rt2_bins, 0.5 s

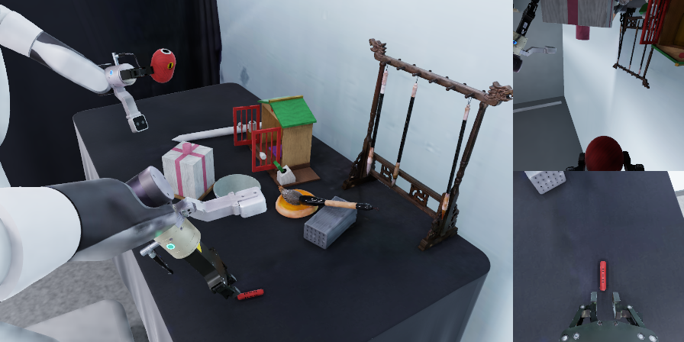R 368 -327 45, 50 -9 -86, -18 -98 0, 23. L 408 182 281, 43 -85 31, 90 42 -10, 56. Camera 178 -813 621, 38 75 -54, 90 -45 0

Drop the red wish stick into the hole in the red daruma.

0 133 128 120 128 128 128 175 128 128 128 128 128 128 86
